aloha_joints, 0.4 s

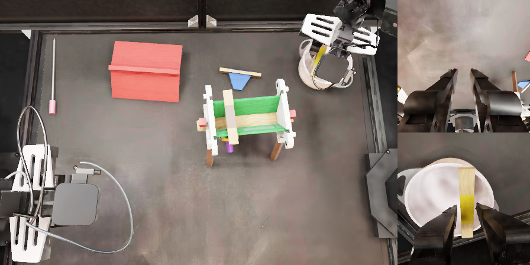R joints -58 9 21 -1 58 -127, 315 -280 68, 0 0 -100, 36 93 0, 23. L joints -4 -27 33 4 68 -3, -3 200 212, 0 -31 -95, 100 0 0, 15. Camera 4 -1 705, 20 1 -98, -1 -100 -1
[-0.066, -0.468, 0.575, 0.071, 1.184, -0.058, 0.26, -1.009, 0.162, 0.373, -0.021, 1.011, -2.211, 0.40]

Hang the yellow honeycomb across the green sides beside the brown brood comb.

[-0.066, -0.468, 0.575, 0.071, 1.184, -0.058, 0.27, -1.008, 0.137, 0.350, -0.020, 1.060, -2.212, 0.00]
